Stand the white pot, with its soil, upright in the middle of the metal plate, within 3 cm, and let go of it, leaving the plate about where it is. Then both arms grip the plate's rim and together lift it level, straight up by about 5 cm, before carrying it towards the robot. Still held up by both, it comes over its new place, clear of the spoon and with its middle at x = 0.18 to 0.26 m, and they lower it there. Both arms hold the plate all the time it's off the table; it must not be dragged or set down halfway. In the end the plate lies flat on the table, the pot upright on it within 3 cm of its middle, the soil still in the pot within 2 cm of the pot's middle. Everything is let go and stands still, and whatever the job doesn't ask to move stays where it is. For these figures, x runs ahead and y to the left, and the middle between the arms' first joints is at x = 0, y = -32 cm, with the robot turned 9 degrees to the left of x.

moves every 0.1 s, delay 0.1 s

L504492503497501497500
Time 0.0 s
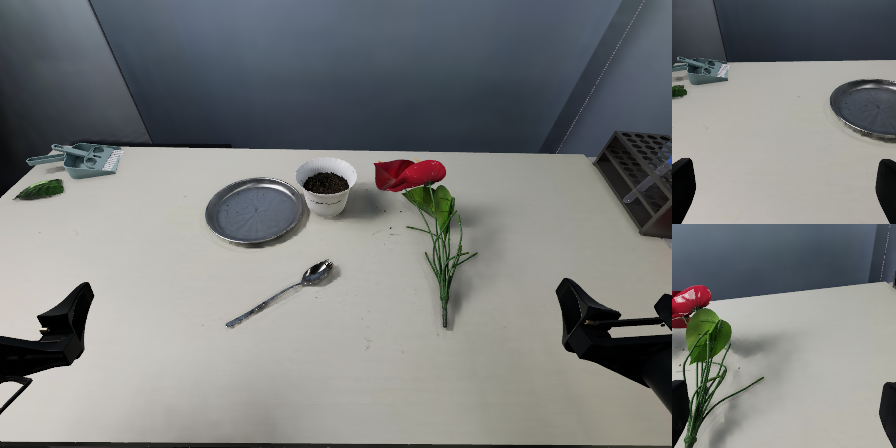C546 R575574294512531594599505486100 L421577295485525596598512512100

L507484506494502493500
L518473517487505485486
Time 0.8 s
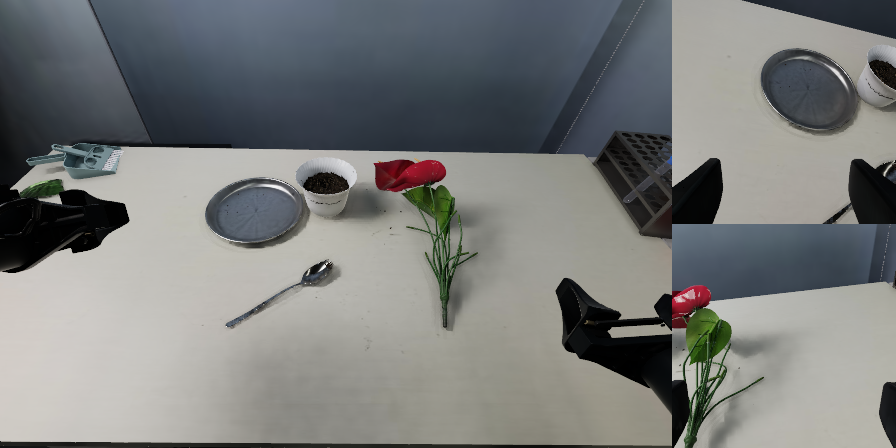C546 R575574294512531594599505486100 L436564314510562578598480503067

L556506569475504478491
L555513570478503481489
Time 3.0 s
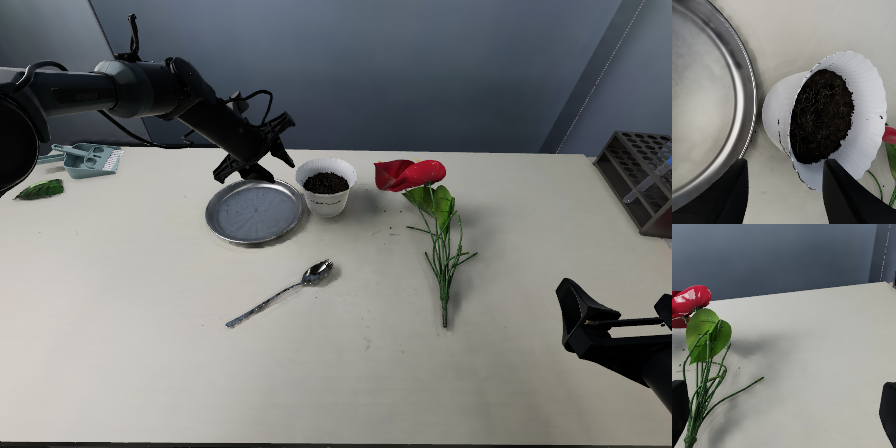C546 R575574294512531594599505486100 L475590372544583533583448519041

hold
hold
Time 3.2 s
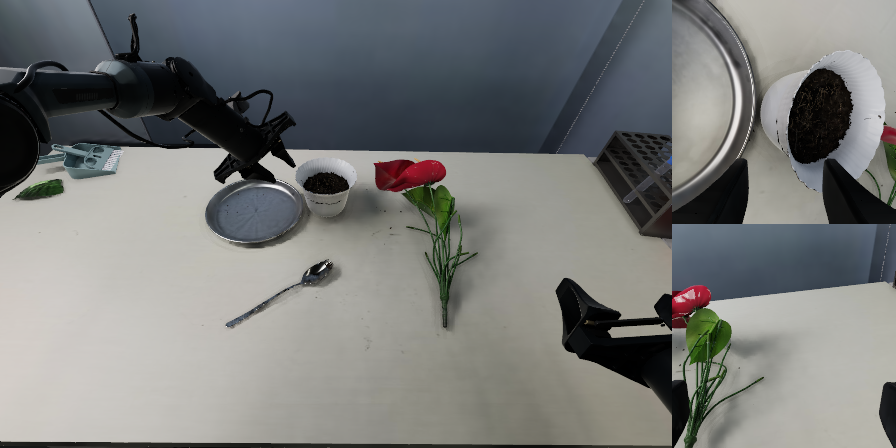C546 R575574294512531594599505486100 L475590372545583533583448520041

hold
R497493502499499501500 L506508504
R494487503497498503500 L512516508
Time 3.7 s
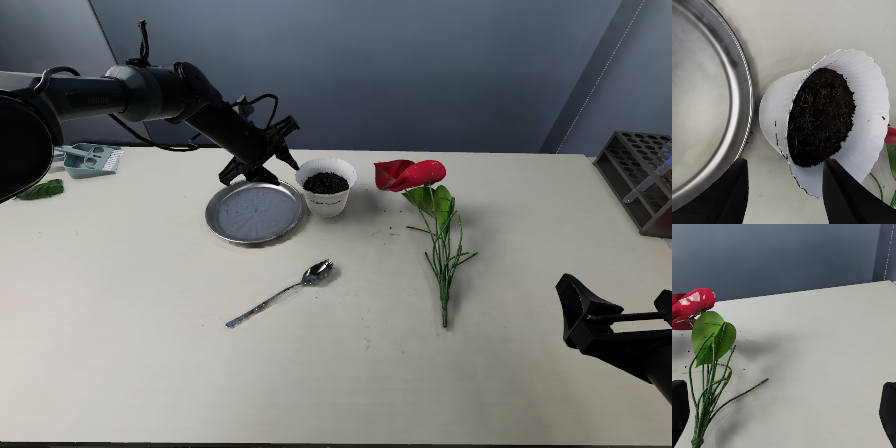C546 R574571295509533594599507487098 L478593373545584532583448519038

R463457532486486515484 L516524514502499500493
R451459542483483518488 L511518512
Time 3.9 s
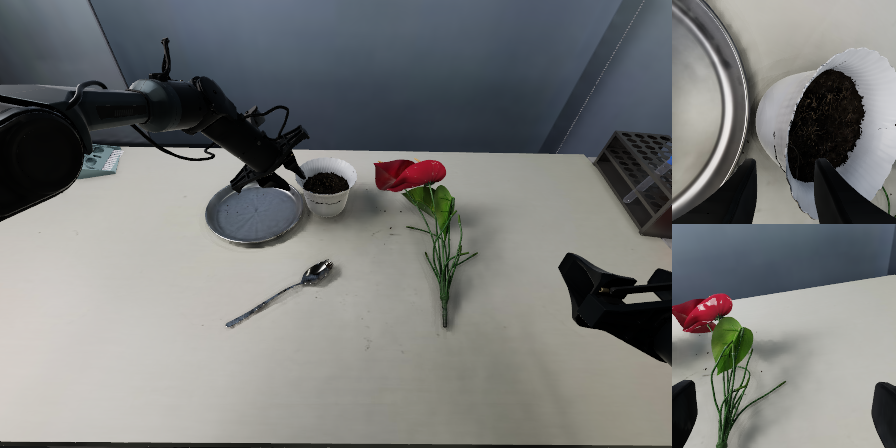C546 R569562299499541591599514495086 L482600375545584530583448520030

R440471548481483519485 L506508510502499500478
R434481549479484518490 L503503508502499500479
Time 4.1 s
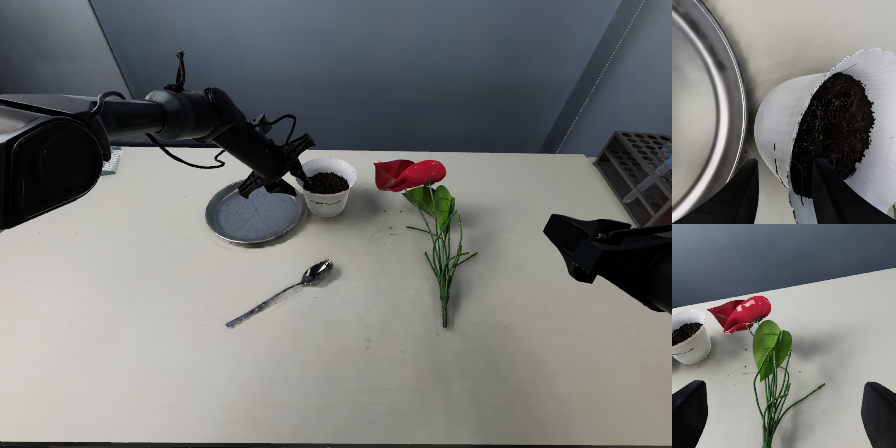C546 R562557305488547587598522502078 L483602376545584531583448520024

R431493548479486514487 L500499506502499500482
R429500547480487512492 L499500504502499501493
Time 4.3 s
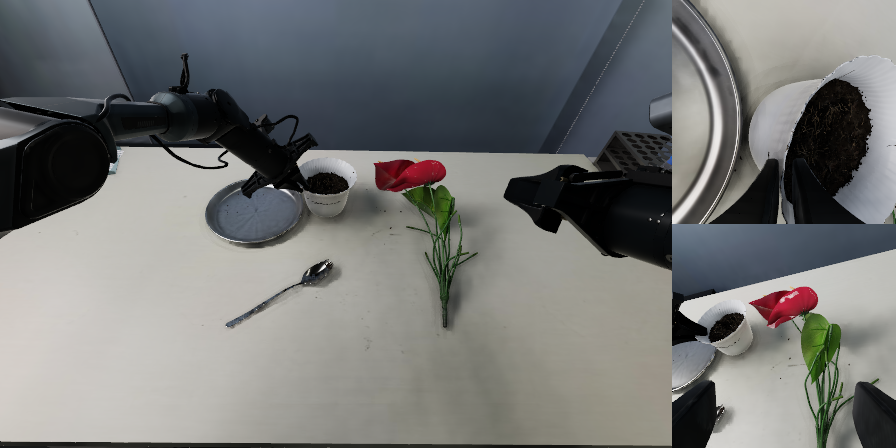C546 R550553316473557577594533508067 L484602377545584531583448520006

R426508546481489510489 L499492503502499501495
R426512545481490509492 L499484503502499501495
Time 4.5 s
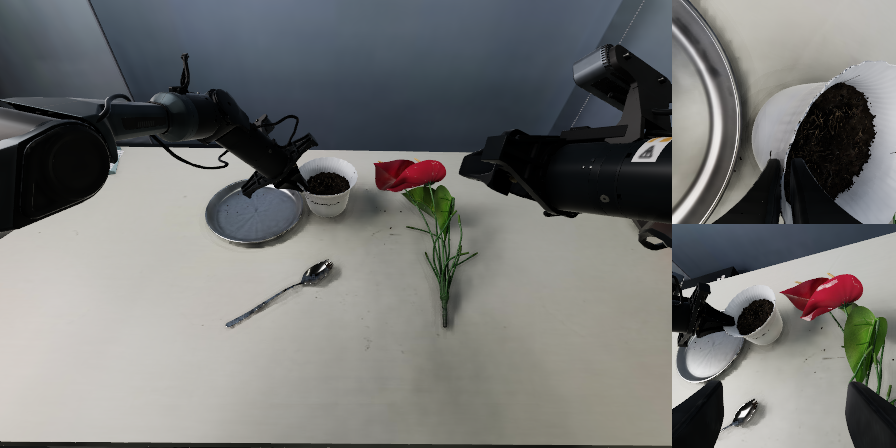C546 R538553324464564568591540510060 L484602377545584531583448520005

R428518545482492506490 L492470502502499501495
R429521545483492505493 L485456502
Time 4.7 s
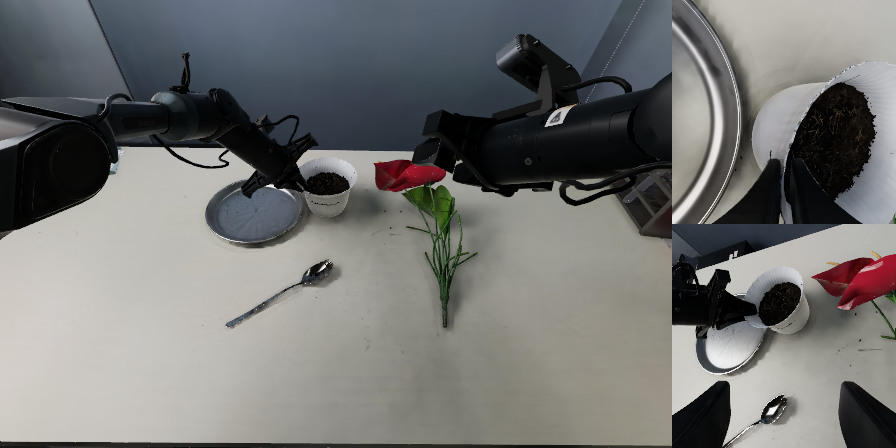C546 R529555331460568562590543510055 L484602376544584530583449521005

R433528546484494504491 L464459499503500500495
R436533547484494503494 L444468499504499499495
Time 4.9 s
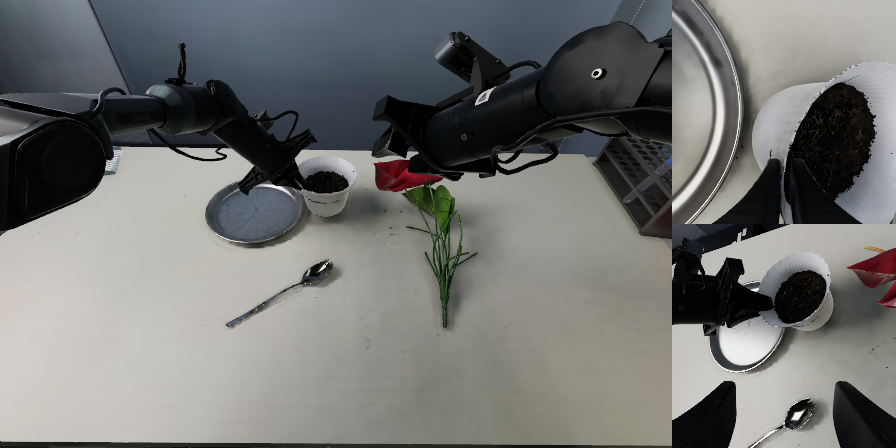C546 R518559339456572553588546510049 L482598375544585528584449521005

R441540548485494503492 L429481498505499500495
R445545548485494502495 L425491495504499500495
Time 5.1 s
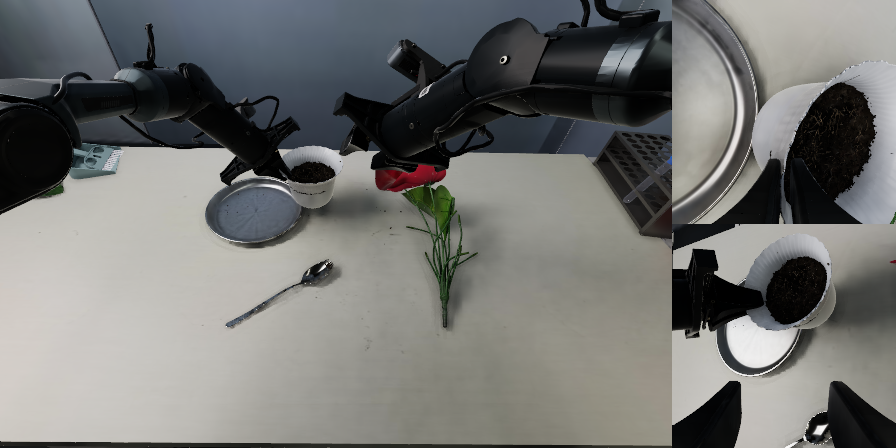C546 R508564348454576546587548508043 L473594375544585530583449521005

R452551547486494502492 L433493493503500500495
R458556547487493501495 L441492493504501499495
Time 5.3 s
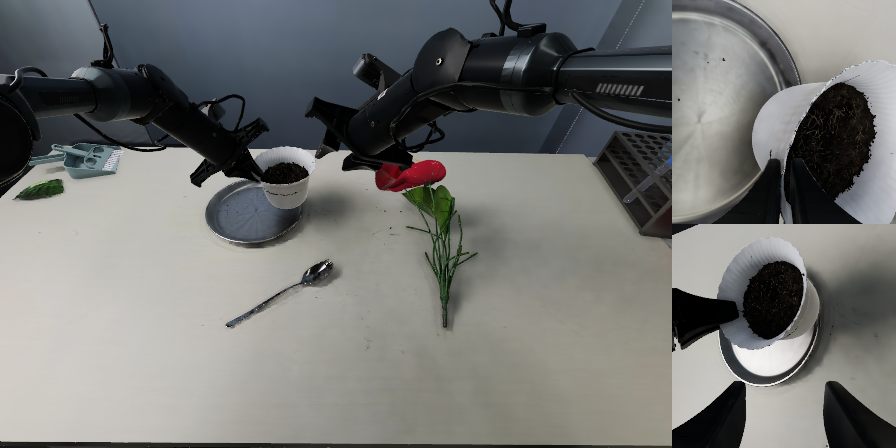C546 R497574359451579536586550506037 L458595373544585530583449522005

R469556542489494501494 L461495495504501499495
R478555538491494501500 L477499497504501499495
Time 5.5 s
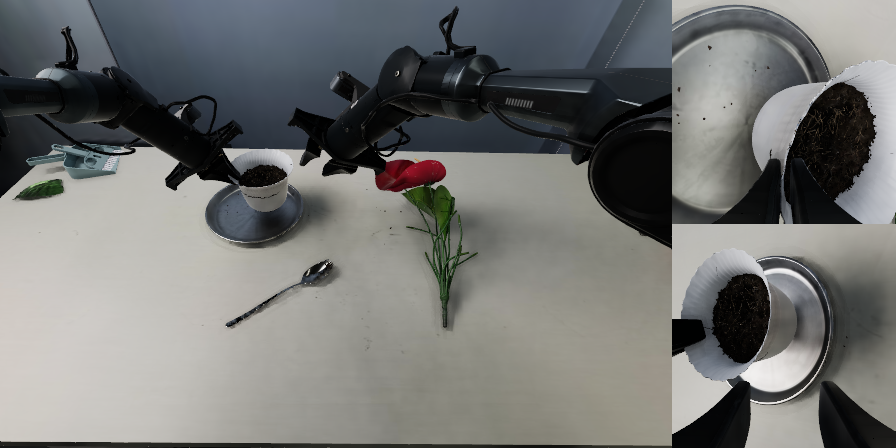C546 R492581365450581531586551506034 L451595373544584530583449522005

R489541527493496501500 L490498499503501499495
R496528519496497501500 L498494501503501500495
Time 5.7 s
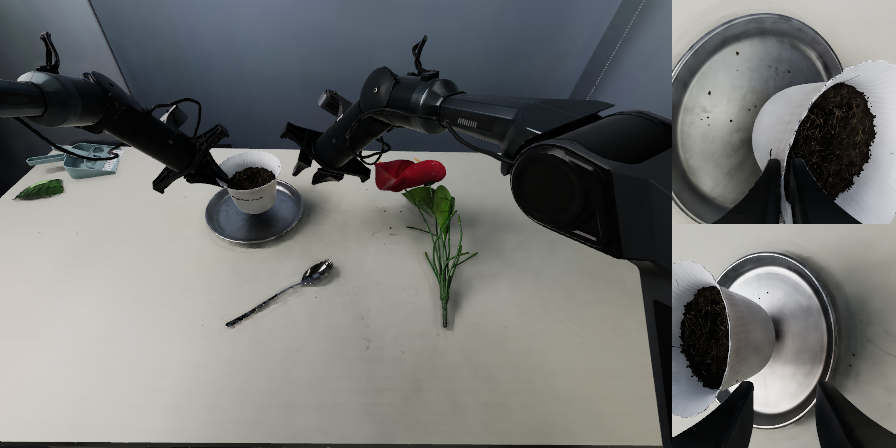C546 R489591371449582525586551505032 L447596372545584530583448521005

R499515510498498501500 L499492502503500500495
R499507507 L499492502
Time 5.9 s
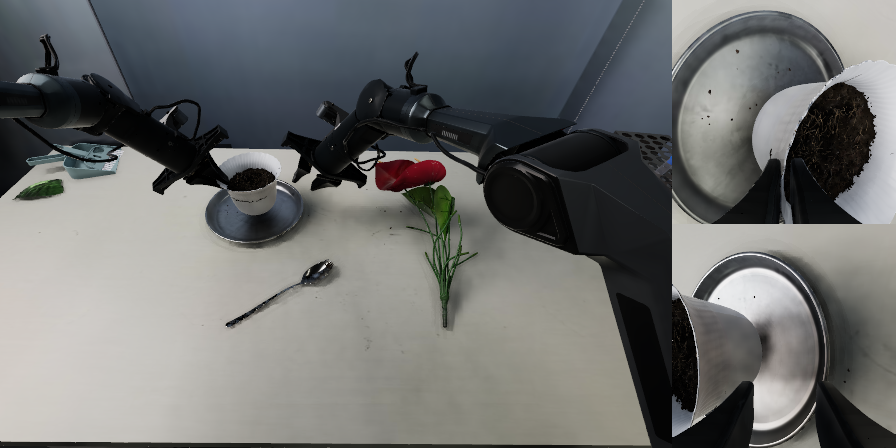C546 R488596374449583522585552505032 L447596372545584530583448520005

R499505505499498501500 L498492502
R500505504 L498492502
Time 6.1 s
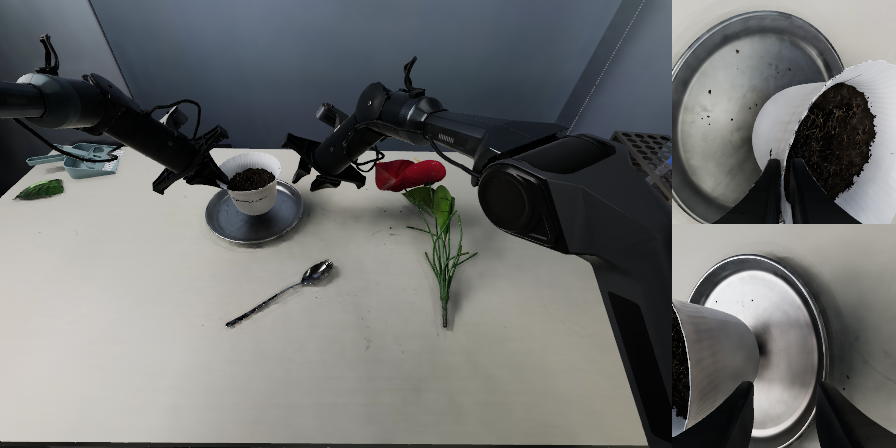C546 R488597375448583522585552505032 L447596372545584530583448520005

R501504503 L499493502
R502502502 L500494502
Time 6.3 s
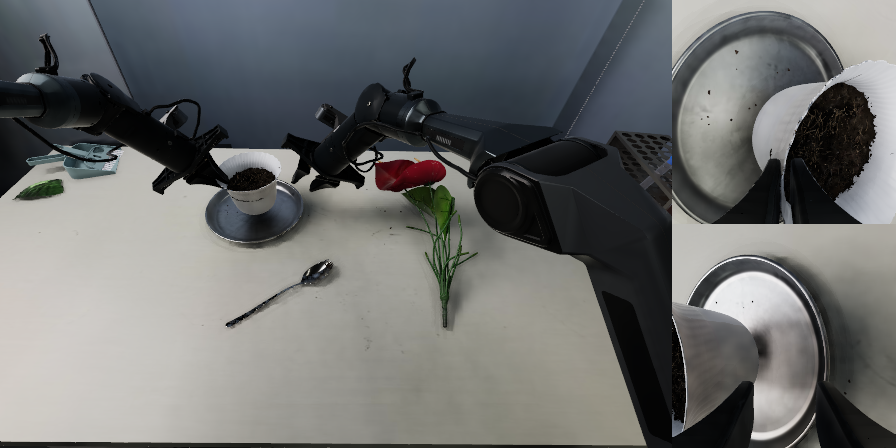C546 R487598375448583521585552505032 L447596372545584531583448520005

R501501501 L499496501
L499498501
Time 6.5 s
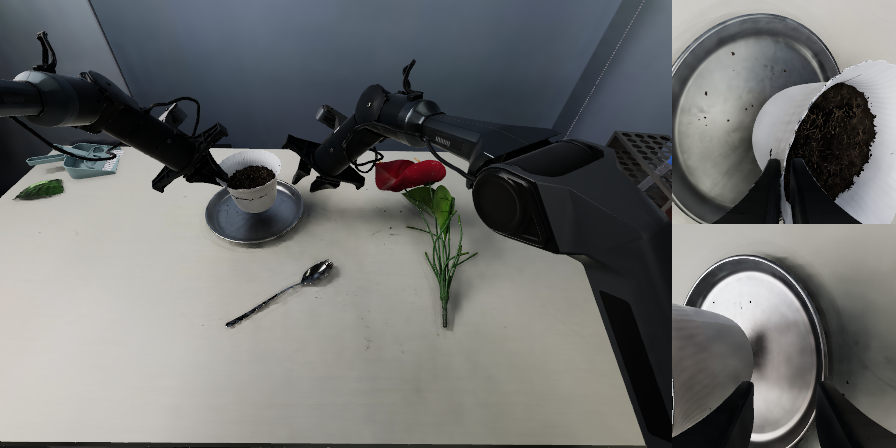C546 R487598376448583521585552505032 L447595372546583532583447519005

hold
hold
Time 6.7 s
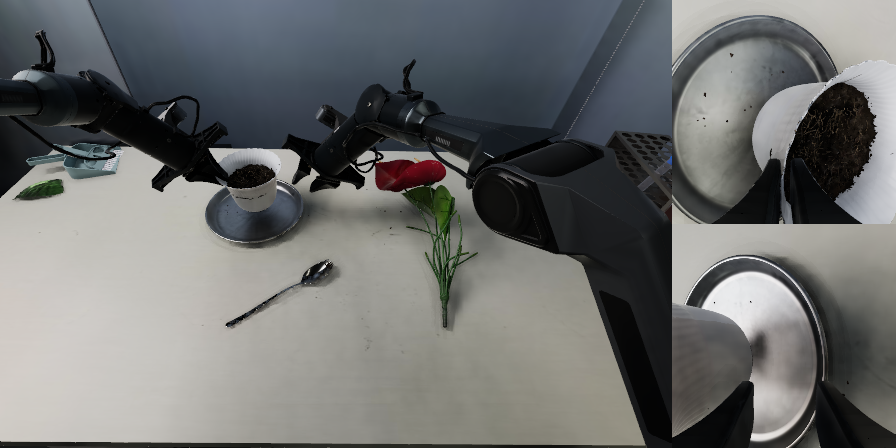C546 R487598376448583521585552506032 L447594372545583532583447519005

hold
hold
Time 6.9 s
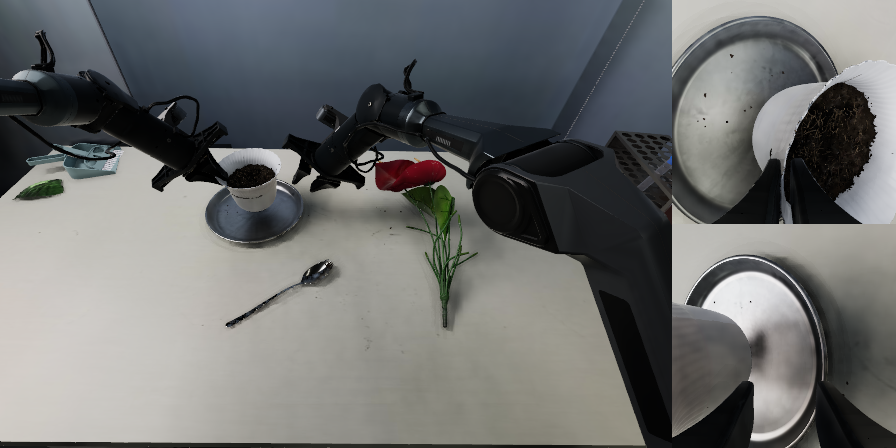C546 R488598376447582521585553506032 L447594372545583532583447519005

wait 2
L497507499
L495514498
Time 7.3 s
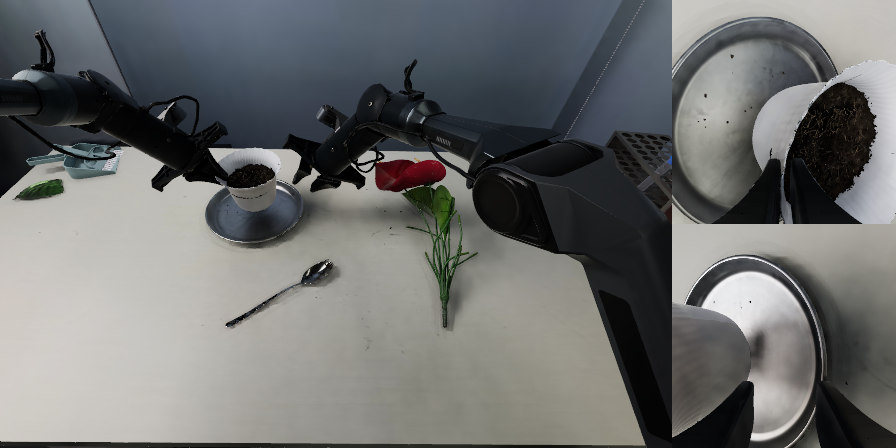C546 R488598376447582521585553506032 L447595372545583532583447519005

L494518498
L494519498
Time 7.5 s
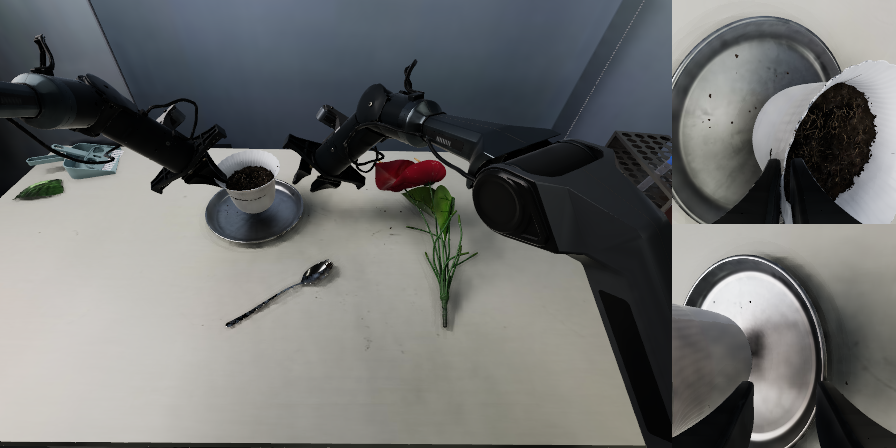C546 R488598376447582521585553506032 L446596371545583533583447519005

L497518499
L499518499
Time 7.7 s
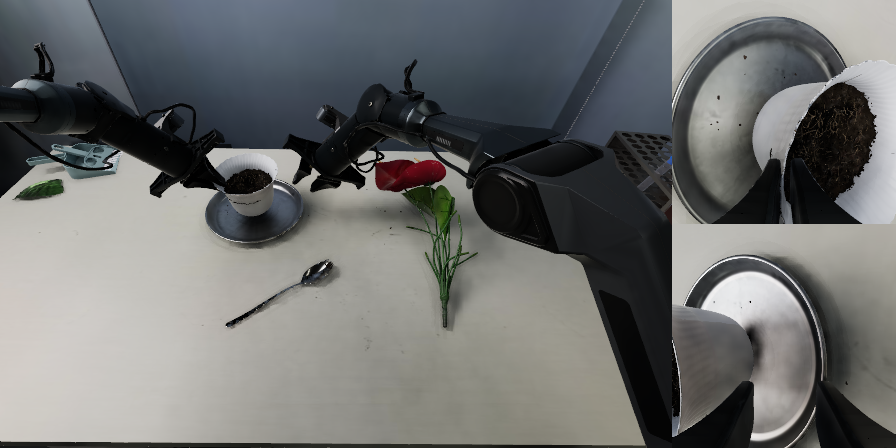C546 R488598376447582521585553506032 L445598371545583533583447519005

L500513499499500500514
L500509499499500500506
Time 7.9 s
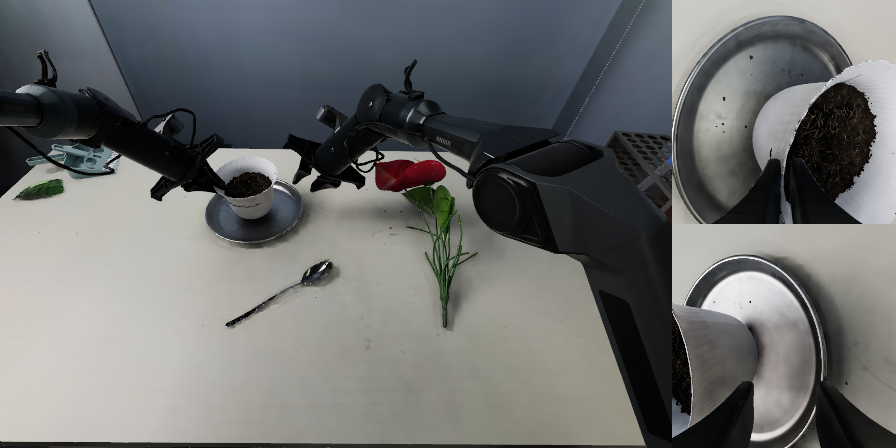C546 R488598376447582521585553506032 L445600371545583534583447519007

L500507499
L500508497
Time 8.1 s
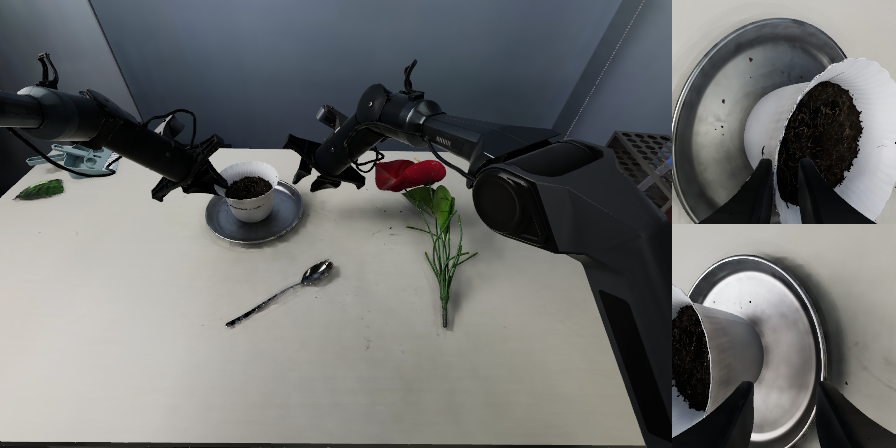C546 R488598376447582521585553506032 L445600372545582534582447519013

L500508497
L501508497
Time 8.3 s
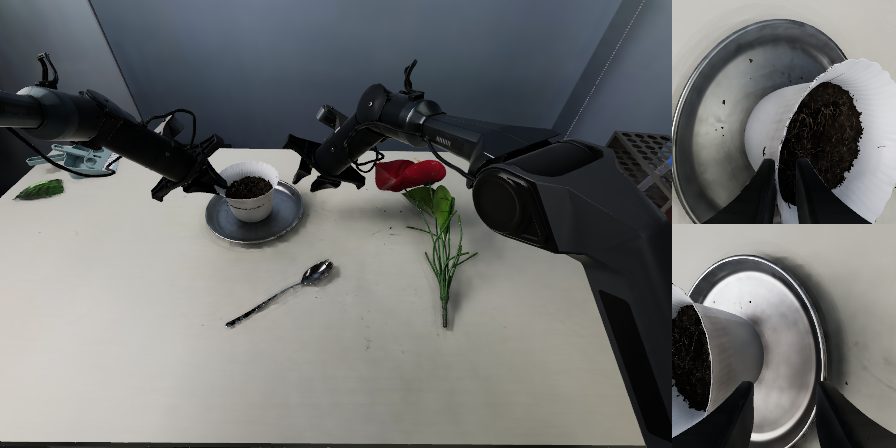C546 R488598376447582521585553506032 L445600372545582535582447519011

L501507497
L501505498498501500517
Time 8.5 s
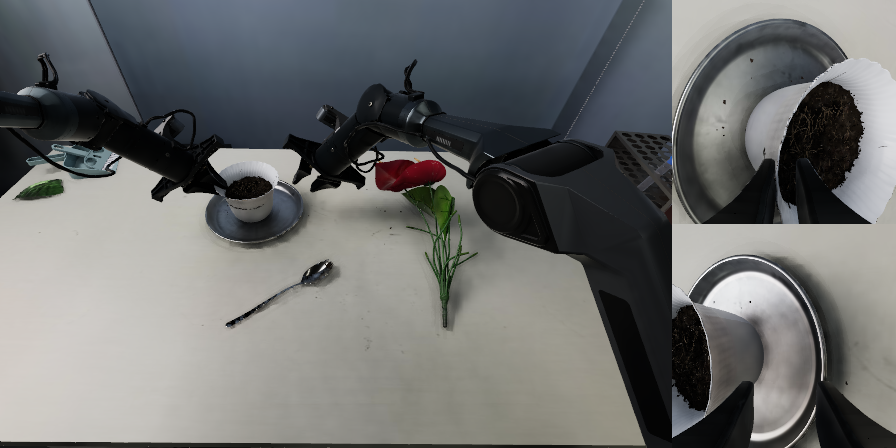C546 R488598376447582521585553506032 L445600372545582534583447519011

L500503498498501500517
L496495496499501500509
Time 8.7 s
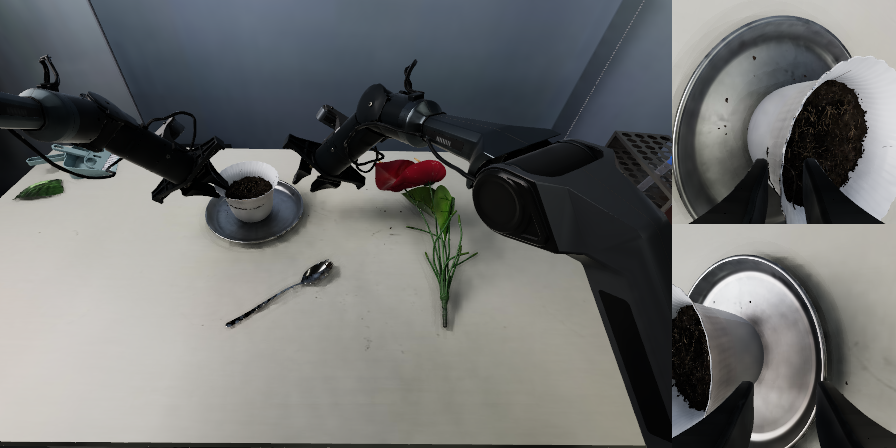C546 R488598376447582521585553506032 L445601371545582534583447519023

L492487494
L480480490499501500500
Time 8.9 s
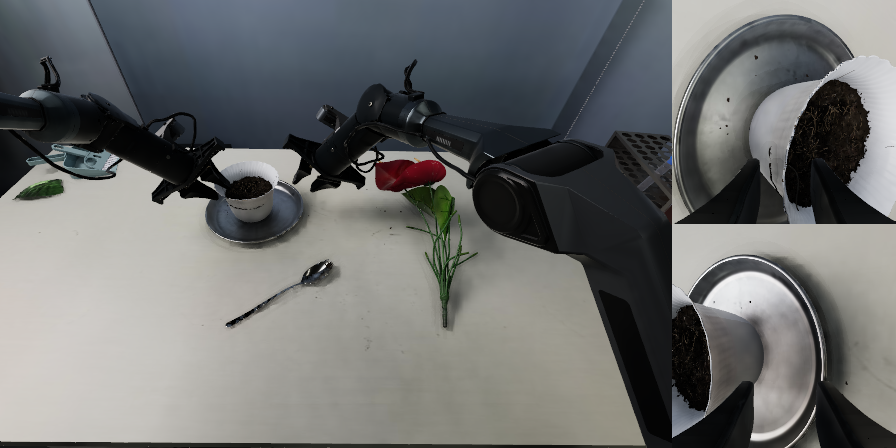C546 R488598376447582521585553506032 L445601371545583534582447519028

L471474487498502500500
L467489490495504500500
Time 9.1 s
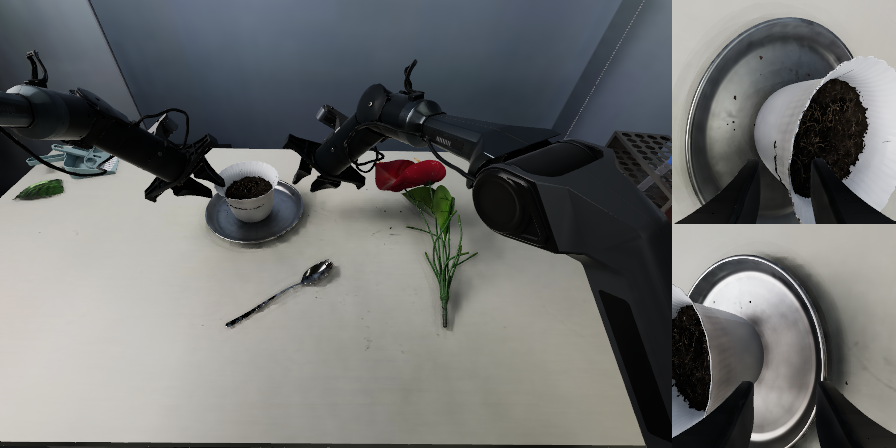C546 R488598376447582521585553506032 L442598370546583533582447519028

L467505495493505501500
L479514498493505501500
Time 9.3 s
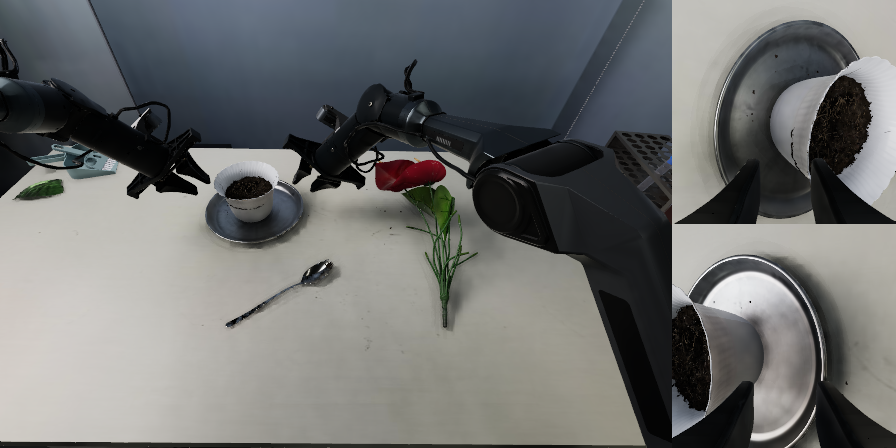C546 R488598376447582521585553506032 L436596369546583531582447519028

L490520497493505501500
L498514497495504501500
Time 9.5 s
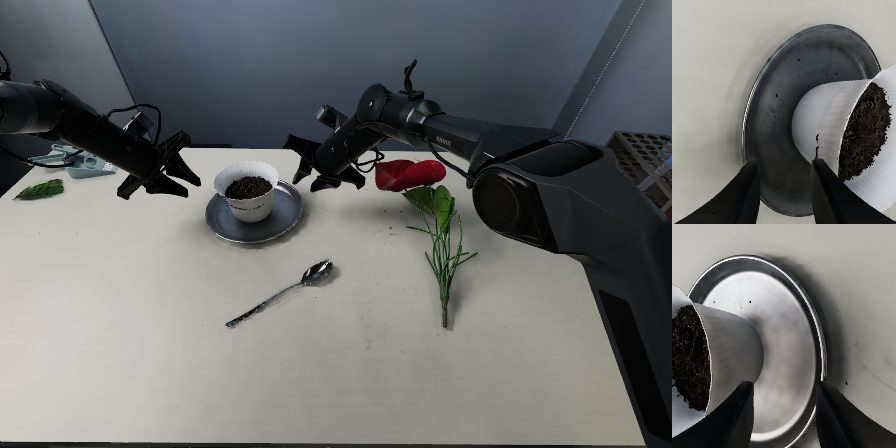C546 R488598376447582521585553506032 L432599369547584527583448520028

L501506498498503500500
hold
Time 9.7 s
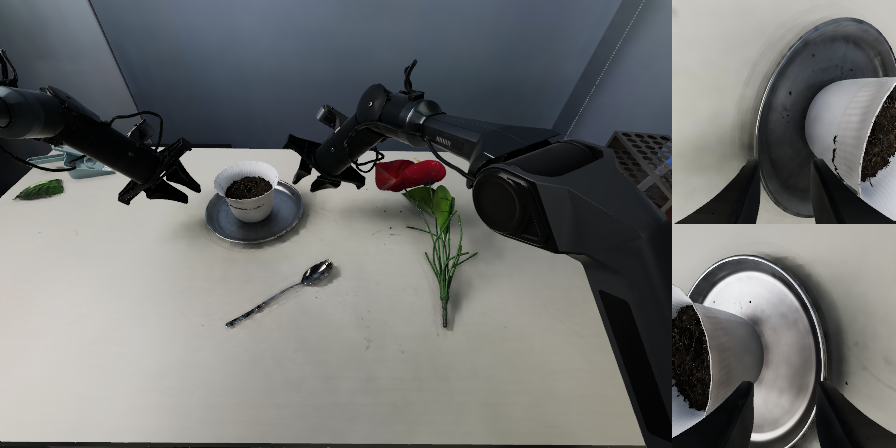C546 R488598376447582521585553506032 L431601369547585525583448521028

L501498499
L501498499
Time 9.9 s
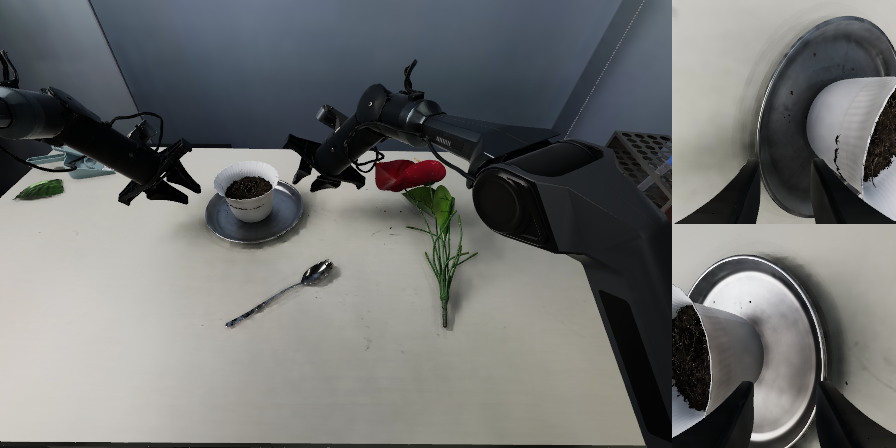C546 R488598376447582521585553506032 L431602369547585524583448520028

L501498499
hold
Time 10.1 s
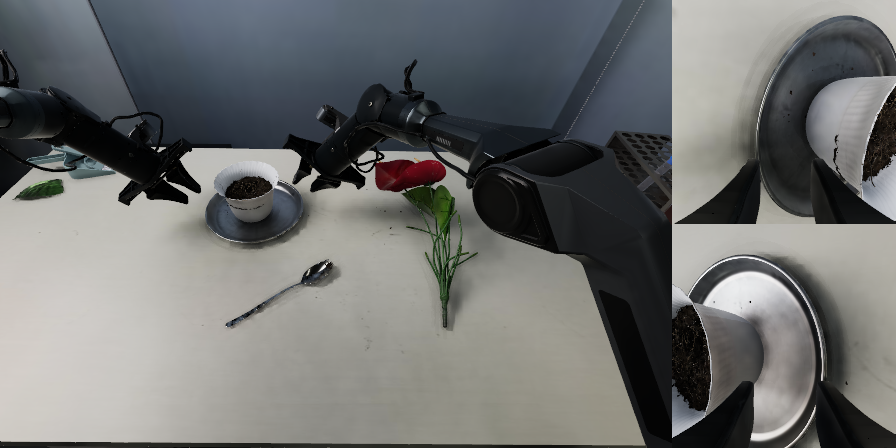C546 R488598376447582521585553506032 L431601369547585524583448520028

hold
hold
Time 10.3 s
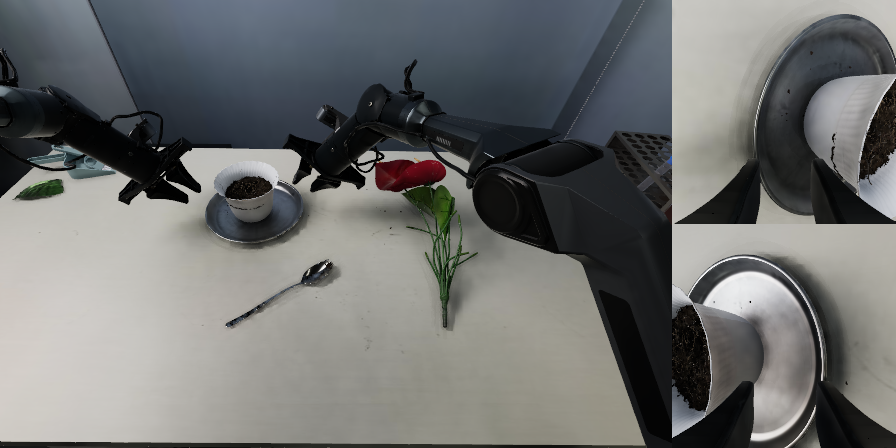C546 R488598376447582521585553506032 L431601369548585524583448519028

hold
hold
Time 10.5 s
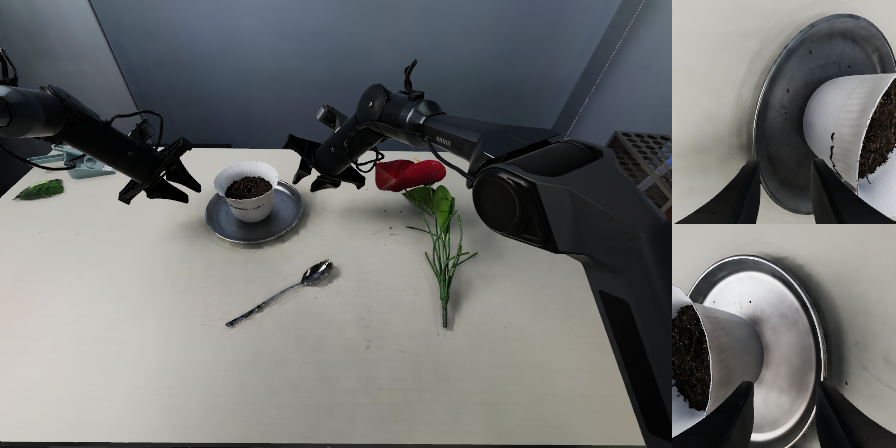C546 R488598376447582521585553506032 L431601369548585524583448519028

R500509500 L501508499
R499517500 L502515499
R499529501 L503524499
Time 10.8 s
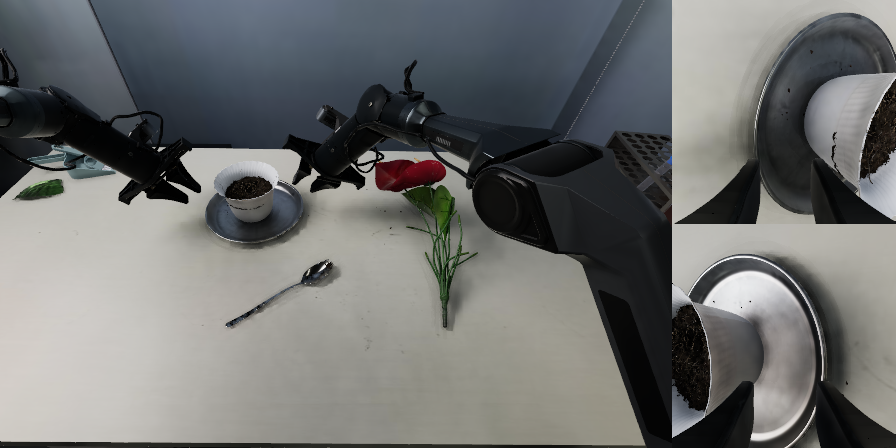C546 R488599376447582520585553506032 L431602369548585523583448519028

R498538502 L505531499
R495538503500500500493 L508531501
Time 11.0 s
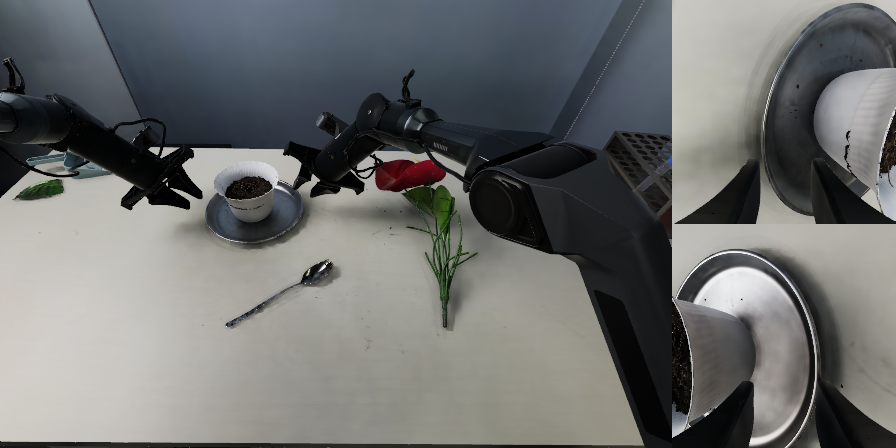C546 R488603376447582520585553506032 L432605368548585522584448518028

R493535503501500500493 L510528503
R490525503501500500494 L509520504500499500495
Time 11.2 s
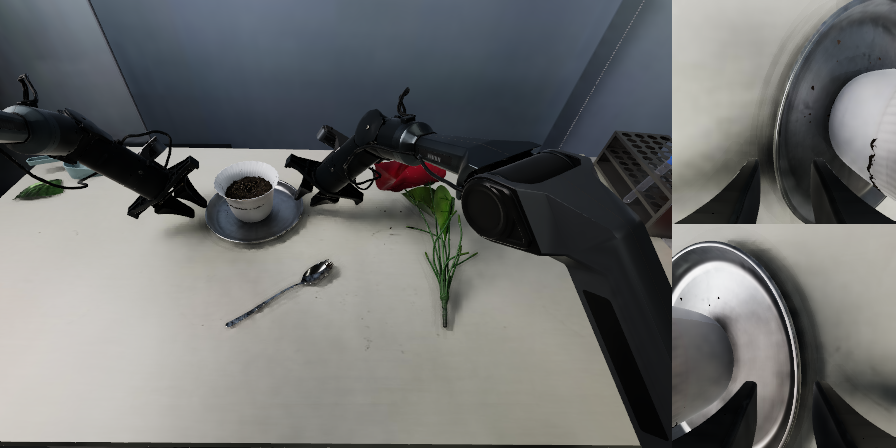C546 R488610376447583519585553505027 L433611368548585522584448518028

R489515505 L508515505500499500495
R490510505502500500491 L506513504501498500489
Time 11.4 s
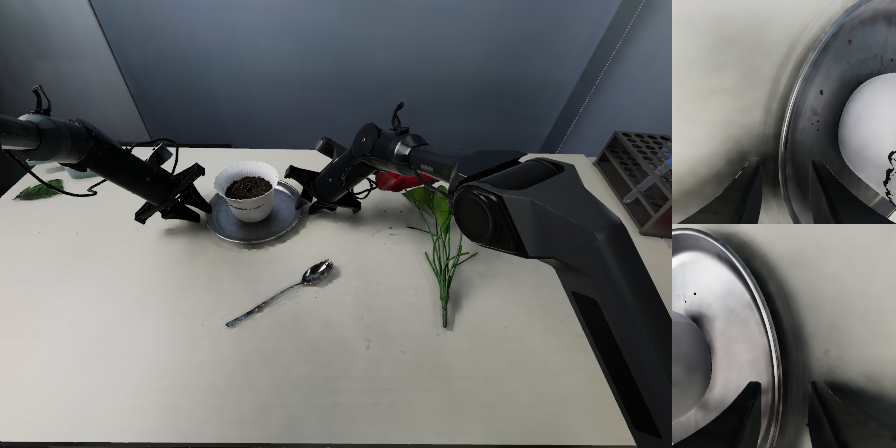C546 R487615376447583518585553505023 L434614368547585521584449518025

R493509504502501500492 L504512504501498500492
R496509502501501500490 L502509504501498500490
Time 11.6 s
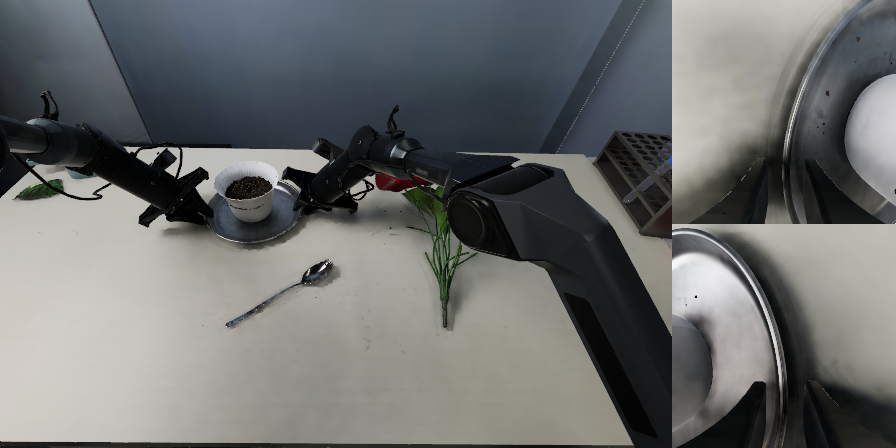C546 R485616377447583519585553506017 L435616368548585521584449518017

R497508501501501500493 L502507502501498500493
R498508500501501500488 L501504501501498500488
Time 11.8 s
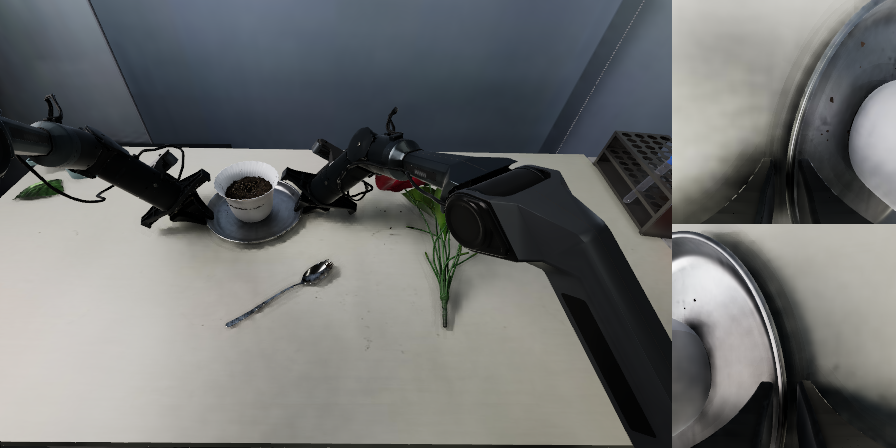C546 R485616377447582520585553506010 L435617369547585522584449518010

R498507499501500500491 L501504501500499500492
R500508499 L500505500
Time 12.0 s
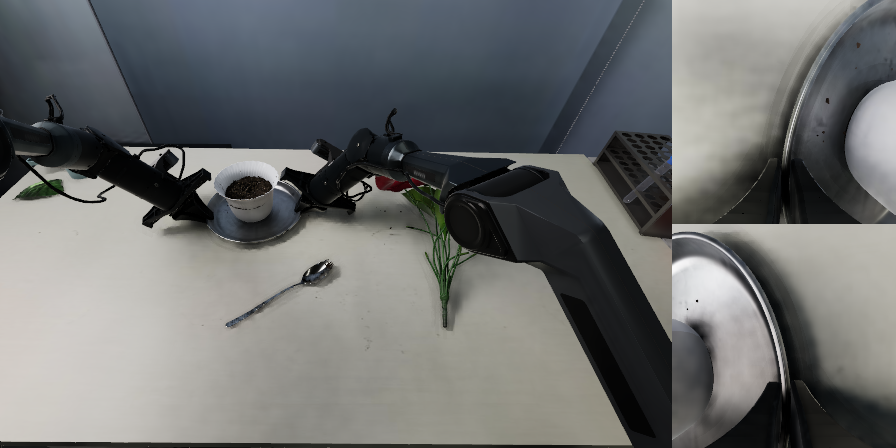C546 R484616377446582520584553506004 L436617369548585522584448518005

R500508499 L500504499
R500508499 L500505500
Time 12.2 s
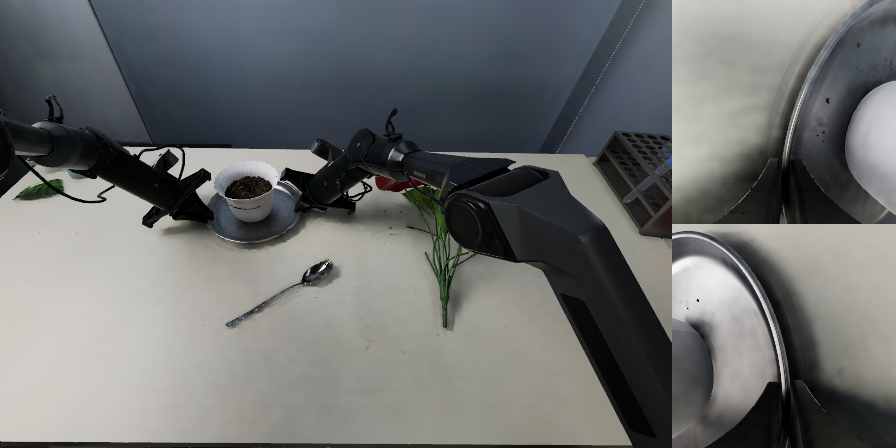C546 R484616377446582520584553507004 L436617369548585522584448518005

R500508499 L500504500
R500507499 L500504499
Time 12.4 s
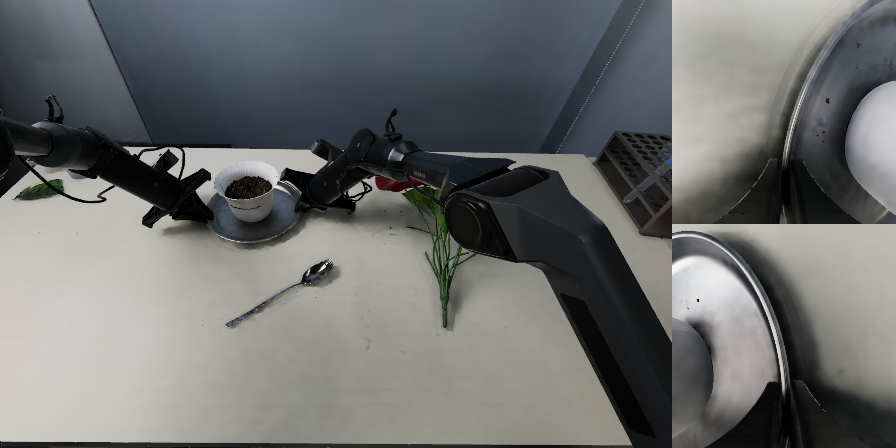C546 R484616377446582520584553507004 L435617369548585522584448518005

R500507499 L500504499
R500507499 L500504499
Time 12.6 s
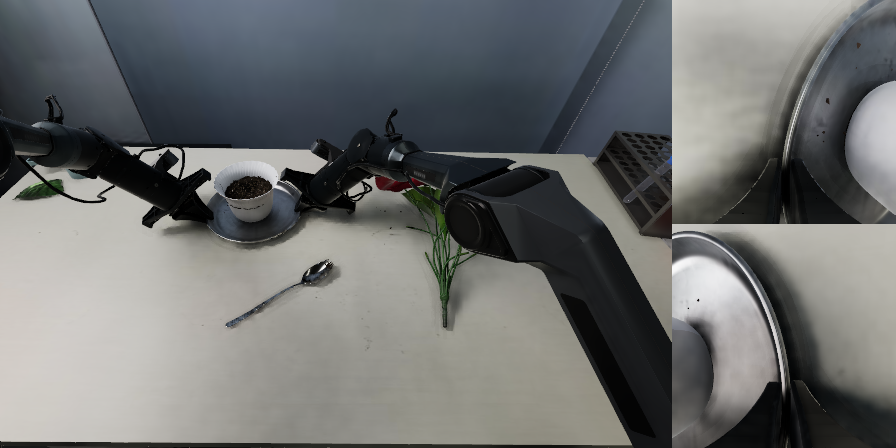C546 R484616378446582521584554508004 L435617369548585523584448518005

R500507499 L500503499
R500507499 L500503499
R501506499 L501503498
